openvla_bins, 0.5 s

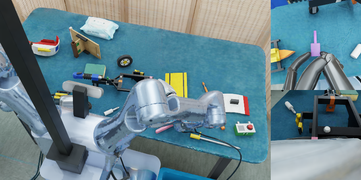R 57 17 1260, -89 21 40, 8 -80 59, 4, tips -3 101 102, -23 107 135, -25 80 84, -39 82 69, -57 80 62. L -230 51 1220, 17 14 98, 94 29 -20, 18, tips 24 95 111, 55 110 137, 46 80 85, 53 84 62, 67 80 48. Camera 1058, 1 -59 -80

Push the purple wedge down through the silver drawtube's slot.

128 128 128 128 128 128 0 128 128 128 128 128 128 128 128 128 128 128 128 128 128 128 117 100 105 70 98 102 0 128 128 128 128 128 128 128 128 128 128 128 128 128 128 128
